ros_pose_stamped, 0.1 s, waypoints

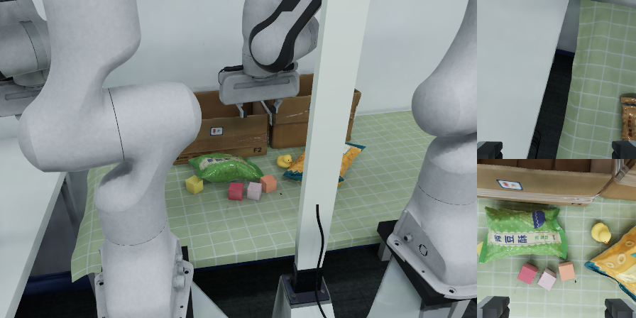R 354 3 238, 1 0 -100, 10 -99 0, 69. L 397 528 235, 0 0 -100, 24 -97 0, 78. Camera -530 207 691, 82 -14 -55, -17 -99 0
right_pose: {position: {x: 0.3537, y: 0.0030, z: 0.2384}, orientation: {x: 0.999, y: 0.051, z: 0.004, w: 0.001}}
right_gripper: {position: 0.0689}
left_pose: {position: {x: 0.3968, y: 0.5282, z: 0.2349}, orientation: {x: -0.993, y: -0.121, z: -0.001, w: 0.002}}
left_gripper: {position: 0.0780}

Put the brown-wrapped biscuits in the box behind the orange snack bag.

right_pose: {position: {x: 0.3588, y: 0.0463, z: 0.2177}, orientation: {x: 0.999, y: 0.041, z: 0.006, w: 0.003}}
right_gripper: {position: 0.0703}
left_pose: {position: {x: 0.4010, y: 0.5392, z: 0.2269}, orientation: {x: -0.992, y: -0.128, z: -0.001, w: 0.003}}
